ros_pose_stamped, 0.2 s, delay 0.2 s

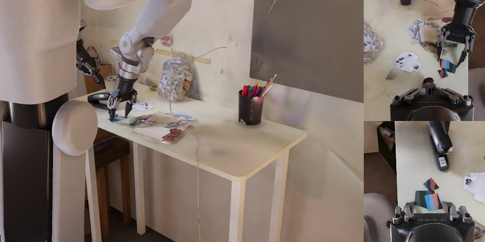R 370 1 10, 14 34 -93, 93 -38 0, 60. L 445 103 85, -3 -64 -77, -100 4 0, 0. Camera -837 -779 596, 84 38 -39, 41 -91 0
right_pose: {position: {x: 0.3701, y: 0.0007, z: 0.0103}, orientation: {x: -0.814, y: -0.548, z: -0.158, w: 0.105}}
right_gripper: {position: 0.0596}
left_pose: {position: {x: 0.4450, y: 0.1034, z: 0.0846}, orientation: {x: 0.652, y: -0.676, z: 0.237, w: 0.248}}
left_gripper: {position: 0.0000}

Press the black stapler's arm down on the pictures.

right_pose: {position: {x: 0.3707, y: 0.0018, z: 0.0115}, orientation: {x: -0.814, y: -0.548, z: -0.158, w: 0.106}}
right_gripper: {position: 0.0791}
left_pose: {position: {x: 0.4509, y: 0.1202, z: 0.0987}, orientation: {x: 0.649, y: -0.679, z: 0.235, w: 0.249}}
left_gripper: {position: 0.0408}
